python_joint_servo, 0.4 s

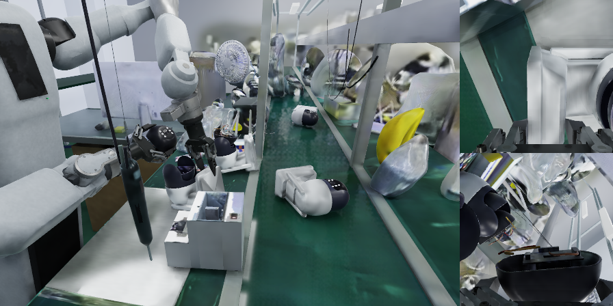R joints -27 67 -69 112 -102 -21 -11, 262 276 236, 29 96 4, -70 18 69, 95. L joints 126 45 -65 -119 -28 41 39, 416 227 142, 23 7 -97, -92 34 -19, 38. Camera 610 -473 517, -16 91 -39, 98 18 0
right.servo_j([-0.466, 1.166, -1.207, 1.957, -1.779, -0.362, -0.191])
right.gripper.move(0.095)
left.servo_j([2.195, 0.781, -1.140, -2.079, -0.496, 0.713, 0.683])
left.gripper.move(0.038)

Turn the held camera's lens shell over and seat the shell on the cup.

right.servo_j([-0.438, 1.185, -1.282, 1.759, -2.462, -0.426, -0.287])
right.gripper.move(0.053)
left.gripper.move(0.000)
